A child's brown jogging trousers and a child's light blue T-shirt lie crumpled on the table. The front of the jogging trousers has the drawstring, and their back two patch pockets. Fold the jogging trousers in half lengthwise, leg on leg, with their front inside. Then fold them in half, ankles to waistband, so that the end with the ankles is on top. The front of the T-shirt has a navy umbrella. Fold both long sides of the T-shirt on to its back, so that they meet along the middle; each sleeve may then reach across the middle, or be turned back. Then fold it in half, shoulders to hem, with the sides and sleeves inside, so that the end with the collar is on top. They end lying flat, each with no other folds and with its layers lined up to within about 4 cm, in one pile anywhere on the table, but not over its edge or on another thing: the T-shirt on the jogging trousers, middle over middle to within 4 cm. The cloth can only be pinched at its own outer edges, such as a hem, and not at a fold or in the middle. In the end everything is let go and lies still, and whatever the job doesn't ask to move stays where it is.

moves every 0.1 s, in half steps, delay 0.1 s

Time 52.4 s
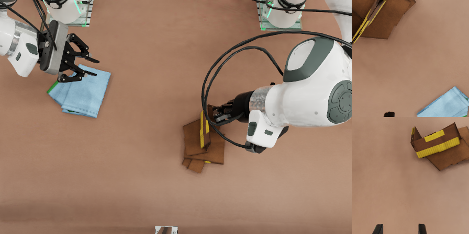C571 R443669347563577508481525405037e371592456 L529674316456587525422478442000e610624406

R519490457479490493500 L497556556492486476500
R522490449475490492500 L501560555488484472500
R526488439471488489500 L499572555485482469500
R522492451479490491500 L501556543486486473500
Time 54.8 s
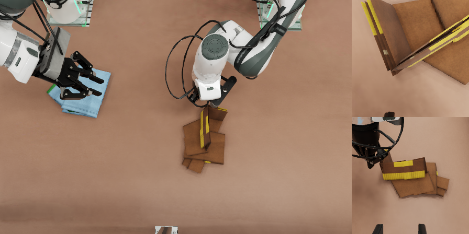C571 R449666330569572492492496400037e374594450 L524732351498600503440502420000e600610426

R497498508 L501542470490504496500
R497498508 L512522461490504496500
R497498508 L528506454490504496500
R498498510 L537500449490506498500
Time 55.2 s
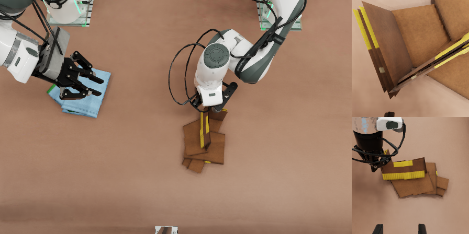C571 R449665330569572492492496400037e374594450 L527739349499600503442502419000e599612423

R499500508 L541498448492508499500
R499502508 L544496450492510499500
R499502506 L548498455494508497500
L556502456494508497500
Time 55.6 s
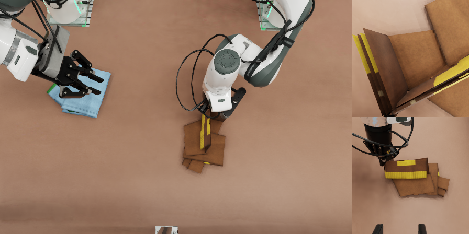C571 R448665331569572492492496400037e374594450 L534738343498600502442500419000e601612422

L551502460494508497500
L546502465494508497500
L539504470496508497500
L522502479496508497500
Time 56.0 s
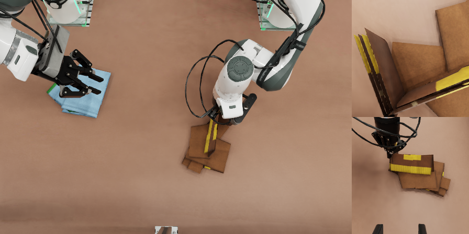C571 R448665331569572492492497400037e374594451 L543738338499600501442500419000e604611421

L515502482496508497500
L511502484496508499500
L509500483496508499500
L509498483496508499500
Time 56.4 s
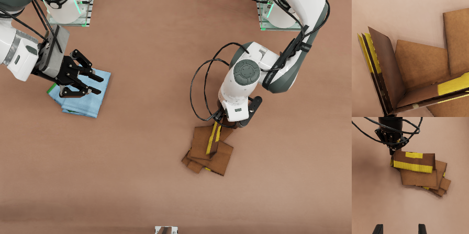C571 R448665331569572492492497400037e374594451 L547739336499600501442501419000e605611420

L509498481496508499500
L509498483496508499500
L505498485496508499500
L498498488496508499500
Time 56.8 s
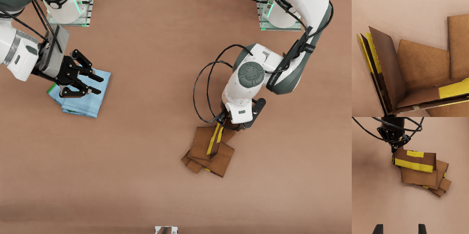C571 R448665331569572492492497400037e374594451 L549739334499600501442501419000e606611420

L493498491496508499500
L489498492496508499500
L487496492496508499500
L487496492494508499500
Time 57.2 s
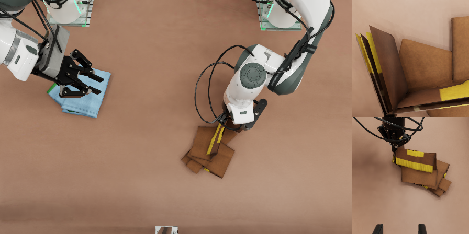C571 R448665331569572492492497400037e374594451 L550739334499600502441501419000e606611420

L487496492496506499500
L489496492496504499500
L491498494
L495498495
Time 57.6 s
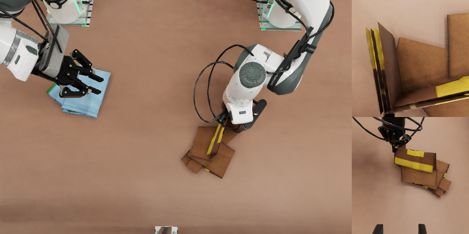C571 R448665331569572492492497400037e374594451 L550739333499600500440500420000e606611420

L497498495
L499500496
L499500496
L499500496
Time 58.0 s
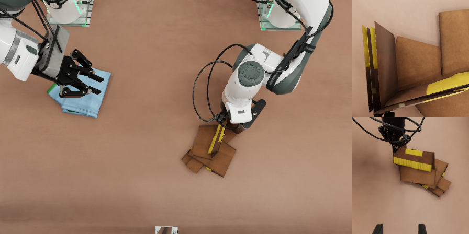C571 R448665331569572492492497400037e374594451 L549739333499600500438499421000e606611420

hold
hold
hold
hold
hold
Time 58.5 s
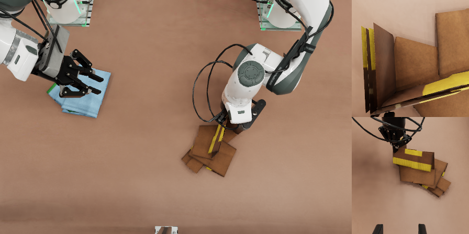C571 R448665331569572492492497400037e374594451 L549738333499600499439499421000e606611420

L494466497500518498536
L489432494500536498536
L489428490502552502536
L496438489501562506523
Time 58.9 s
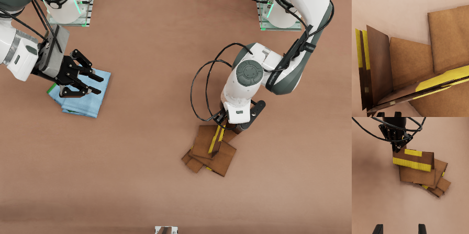C571 R448665331569572492492497400037e374594451 L548735332500600499433499426020e607611420

L508458489500564510510
L514474488500566512500
L516484488502566514500
L510484485501566516500
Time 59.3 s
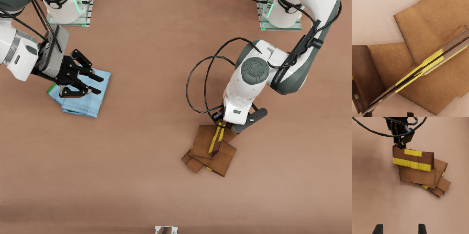C571 R448665331569572492492497400037e374594451 L548729328497600498413496451036e609610420

L505482485501566516500
L501484482501566518500
L497486483503566521500
L494492485505566521500
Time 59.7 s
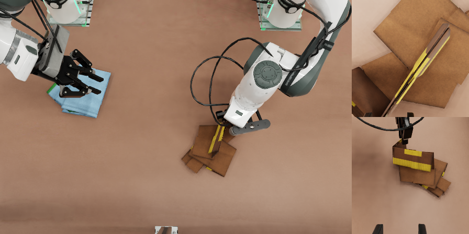C571 R448665331569572492492497400037e374594451 L551726325493600498402492482036e613610419

L492496485505566521500
L488500486507564521500
L484510485507558521500
L482520485507550519500
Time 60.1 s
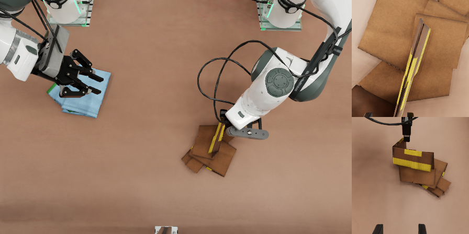C571 R448665331569572492492497400037e374594451 L553726322488599501402488514036e616612416

L475540490505534517500
L470556497506520515500
L467568505506510513500
L466574507504506511500
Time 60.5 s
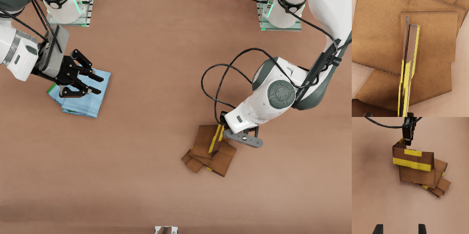C571 R448665331569572492492497400037e374594451 L552731320485599505406484529036e616616411

L467574505502506511500
L469574503501506508500
L476550500501506506500
L484528497499506506500
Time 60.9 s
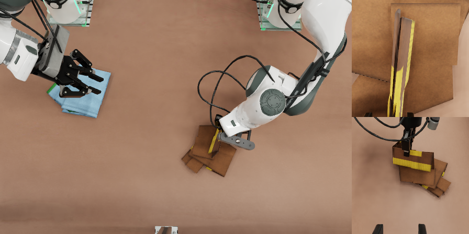C571 R448665331569572492492497400037e374594451 L548742322482598507406481529036e615621407

L493510495499506504500
L497498493497506504500
L499496496497506504500
L499498496497506504500
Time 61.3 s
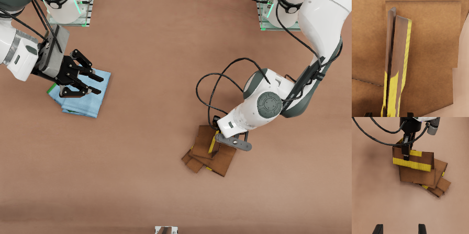C571 R448665331569572492492497400037e374594451 L547745322481598507406480529036e615622406

hold
hold
hold
L497500504
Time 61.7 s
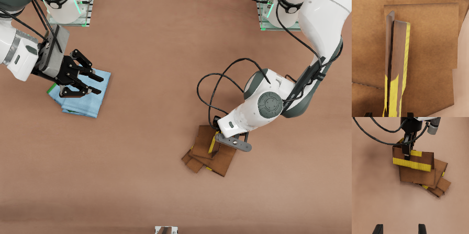C571 R448665331569572492492497400037e374594451 L547745321481598506407480532036e615622406

L497500506
L497500506
L497500506
L497500506
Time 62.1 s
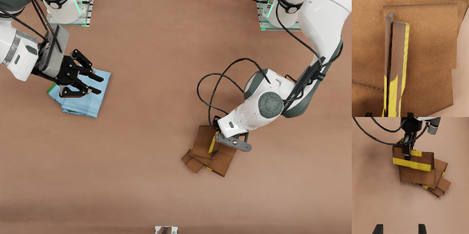C571 R448665331569572492492497400037e374594451 L547745321481598506407480532036e615622406

L499500504
hold
hold
R469498501504498501500 L502500502500500498481
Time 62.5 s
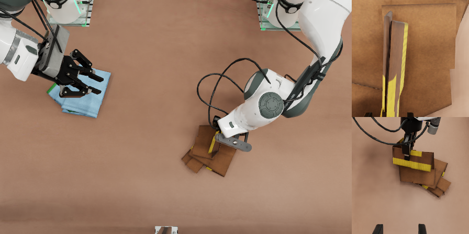C571 R448665331569572492492497400037e374594451 L547745321480598506407479532036e615622406

R440494507510496502500 L502500502500500498481
R422492508512496504500 L502500502500500498481
R406488507512496504500 L484500512
R401486508512496504500 L466498521
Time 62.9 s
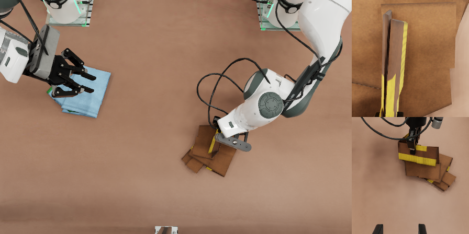C571 R441665332568573496493501400037e372594450 L547745321480598506408479532017e615622406

R411486512512494504500 L455498525
R411486514512494504500 L447498530
R411486512512494504500 L443498529500498500500
R415488511510494504500 L449498528
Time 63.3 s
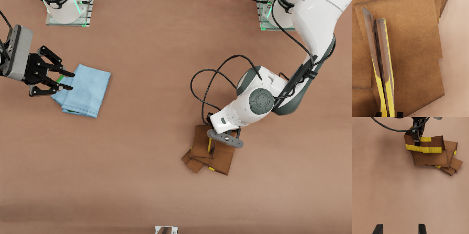C571 R427663334567574503495508400037e370594450 L540745325480598507408479534017e612622407

R442492505506494501500 L442498531
R470498499 L433498536
R490502498 L425498540500496498500
R500504498498494502500 L418498543500498498500
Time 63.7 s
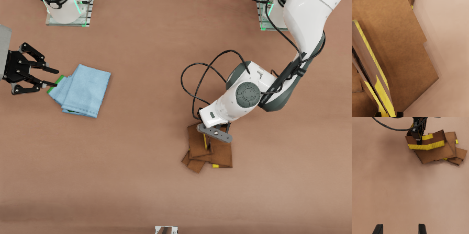C571 R418661335566575507495513401037e369594449 L531745330480598507409479535017e608623408

R500504500498494502500 L416498541
R500502500496496501500 L417498537
L418498531500498500500
L416500529
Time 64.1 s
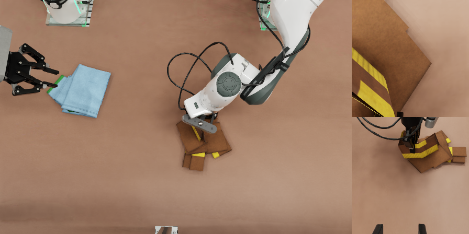C571 R418662335566575507497513401037e369594448 L519745338480598508409479536017e603623410

L415500525500498500500
L411504524
L433506511
L438506508498498498500
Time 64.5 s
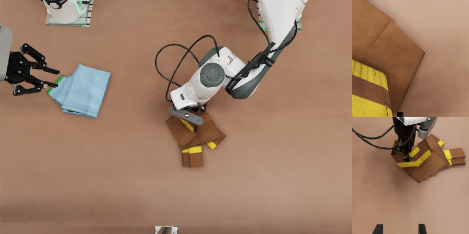C571 R418662335566575508498512401037e369594448 L508744345480598508410478537017e598623411

L446506506
L449506504
L462506498
L466506497
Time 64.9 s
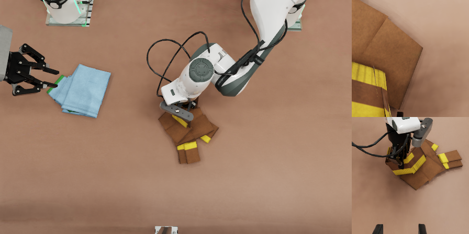C571 R418662335565575507498512401037e369594448 L500744349479597509410477537017e595625412

L471506493499498496500
L473506492
L475506492
L475506492499498494500
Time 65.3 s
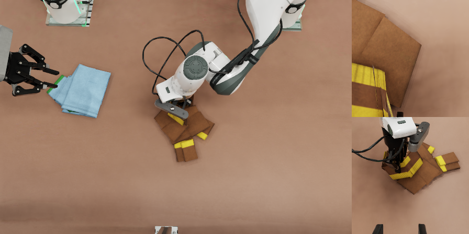C571 R418662334565575507497511401037e369594448 L496744350478597509410477537017e593626412

L477506494499498494500
L477506492497498493500
L479506493497498493500
L485506490497498493500
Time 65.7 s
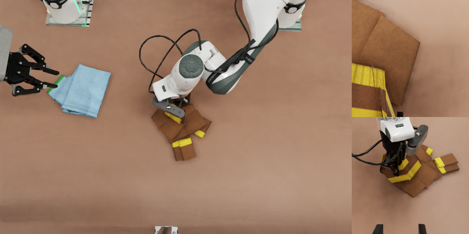C571 R418662334565575507497511401037e369594448 L493744352478597509410476538017e592627412

L492506485497498493500
L497506483497498493500
L499506482497496493500
L499506482497496493500
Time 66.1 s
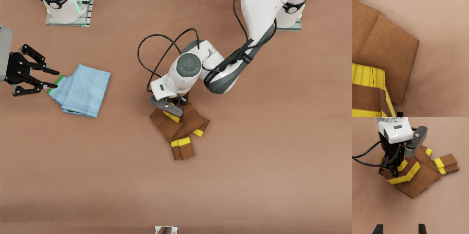C571 R418662335565575507497512401037e369594449 L492744353478597509411476538017e591627412

L499506482497496493500
L498506486
L495504491
L494504497
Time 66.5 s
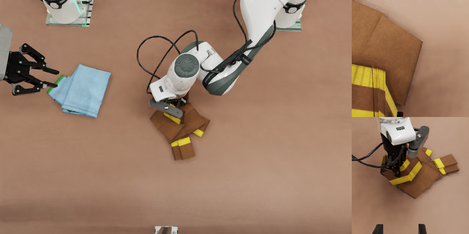C571 R418662335566575507497511401037e369594449 L492745351481598508409479537017e591629412

L496500501
hold
hold
L502498502
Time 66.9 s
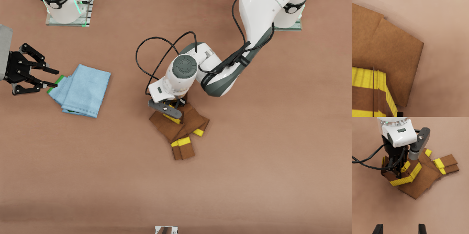C571 R418662335566575507497511401037e369594449 L491745350481598507409480537017e590630411

L504498501
L504498501
L504498501
L504498501
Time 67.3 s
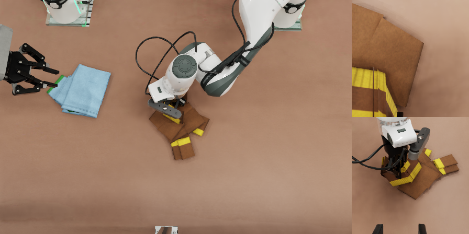C571 R418662335566575507497511401037e369594449 L491745350481598507409480537017e591630411

L504498501
L504498501
L512492498507498517500
L521486495514494537500
L529484495520490554500
L541484495524488563500
L549486500524490563500
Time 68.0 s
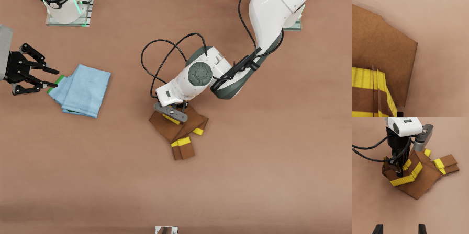C571 R418662335566575507497511401037e369594449 L492743348465593513413463532017e598629407

L544488503522492564500
L534492503520492566500
L528496502520490566500
L527502498519492568500
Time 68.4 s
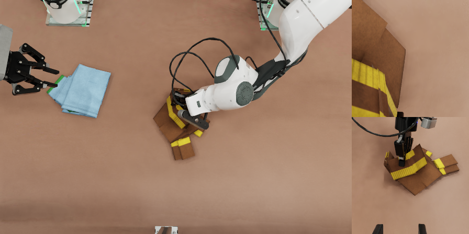C571 R418662335566575507497511401037e369594449 L500740347439576521427436523017e618631400

L527506496521492568500
L530508493520494566500
L530508493520494564500
L540506490515496547500
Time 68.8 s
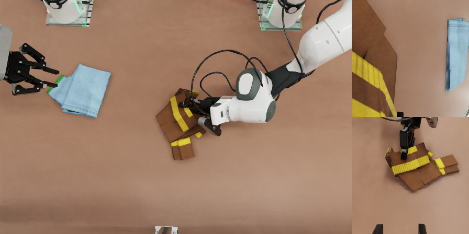C571 R418662335566575507497511401037e369594449 L507741346420553526449415515017e637643393

L549502484509496532500
L554492480504498515500
L556482481500502502500
L549462488490514484500
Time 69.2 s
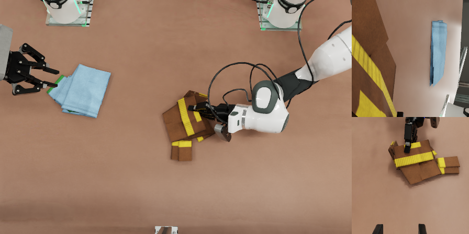C571 R418662335566575507497511401037e369594449 L516741342412540528462408510017e649653392

L543448495483524467500
L536438502477532452500
L530432501477534442500
L516442501469536442500
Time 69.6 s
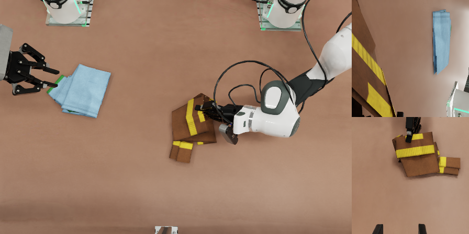C571 R418662335566575507497511401037e369594449 L522733341420550534455413521017e647644395

L506452499464538450500
L498466500460540457500
L496476499459540465500
L492482499460540469500
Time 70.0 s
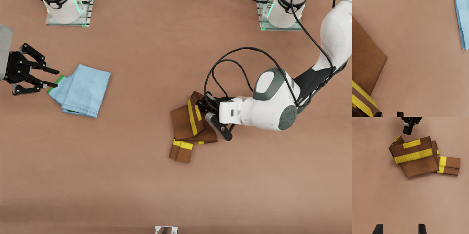C571 R418662335566575507497511401037e369594449 L523723341443573537443432546017e634629400

L488480498460542471500
L484476497460542471500
L482472497458544471500
L480468499458546471500
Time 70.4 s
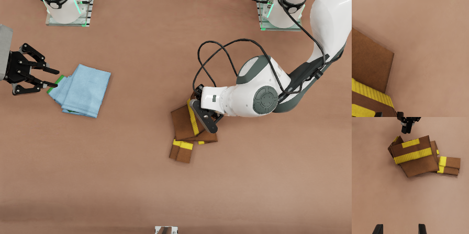C571 R418662335566575507497511401037e369594449 L520720341462587531446452569017e624624403

L480466499458548471500
L480464499458548473500
L480462497458550473500
L488474498471536481500
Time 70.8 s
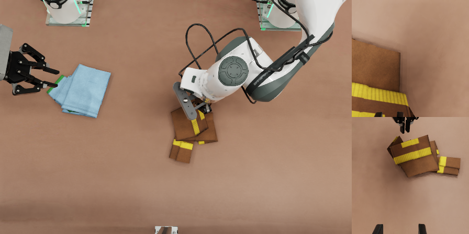C571 R418662335566575507497511401037e369594449 L516715342481597517458476588017e616620408

L496484497484524489500
L505494495493514495500
L511502492498508498500
L509506493498506498500
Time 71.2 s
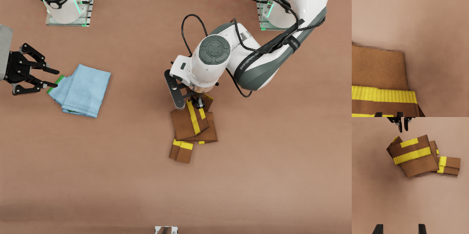C571 R418662335566575507497511401037e369594449 L515712342489599509466487593017e612618411

L505504497500506500500
hold
L495498503
L493496505
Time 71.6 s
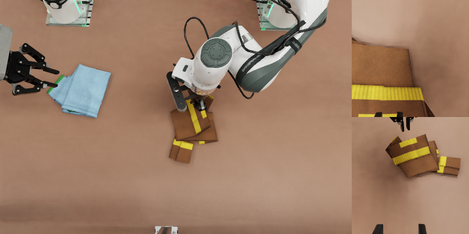C571 R418662335566575507497511401037e369594449 L516713341490599509468488594017e612618411

L495496505
L497496504
L499498504
hold
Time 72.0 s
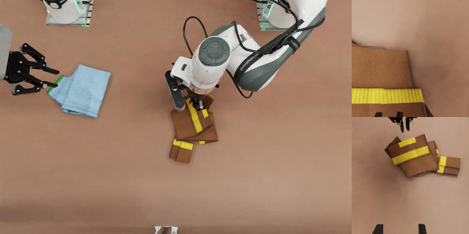C571 R418662335566575507497511401037e369594449 L515712341490599509469489594017e611618411

L499498504
hold
hold
hold
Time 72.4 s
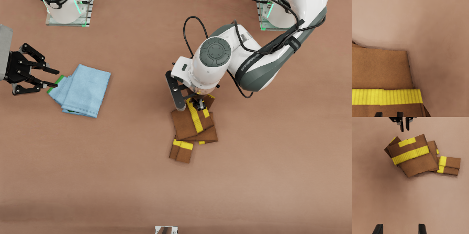C571 R418662335566575507497511401037e369594449 L515712341489599509468488594017e611618411

hold
hold
hold
hold
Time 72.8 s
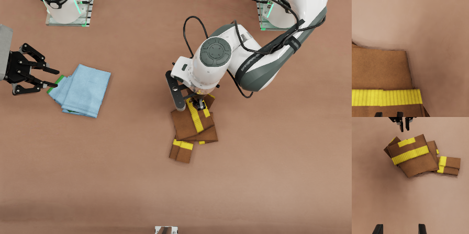C571 R418662335566575507497511401037e369594449 L515712341489599510468487594017e611618411

hold
hold
hold
hold
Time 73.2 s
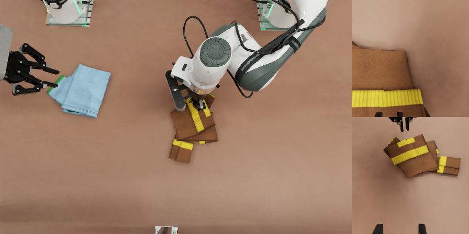C571 R418662335566575507497511401037e369594449 L515712341489599510468487594017e611618411

hold
hold
hold
hold
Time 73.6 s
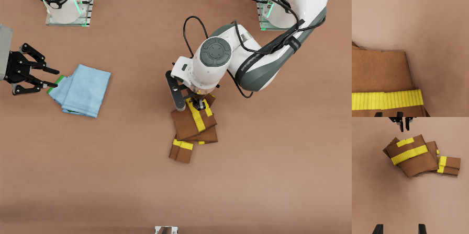C571 R418662335566575507497511401037e369594449 L515712341489599510468487594017e611618411

hold
hold
hold
hold
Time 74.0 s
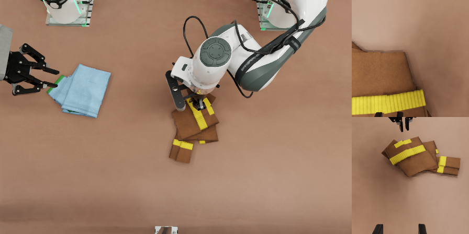C571 R418662335566575507497511401037e369594449 L515712341489599510468487594017e611618411

hold
hold
hold
hold
